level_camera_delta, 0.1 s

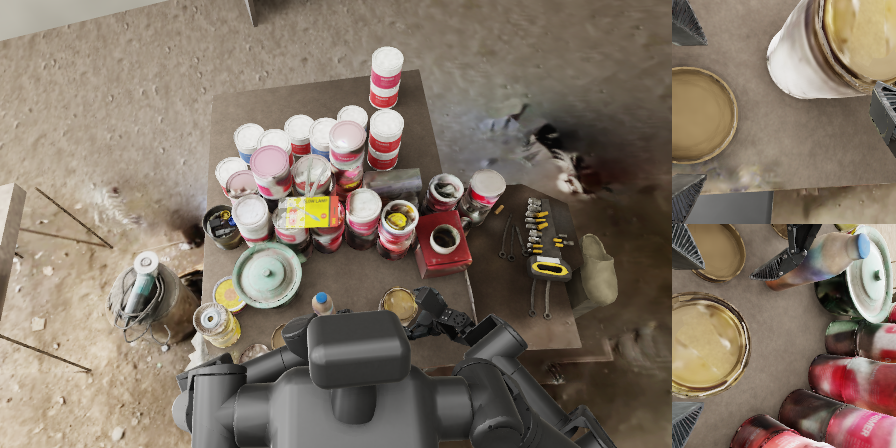R 162 1287 349, -56 71 42, 59 -1 81, 108. L 44 1382 273, 43 90 10, 15 3 -99, 107. Camera 1443, -2 90 43, 100 2 0

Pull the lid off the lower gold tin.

R499503502500504499500 L511488505506488486501
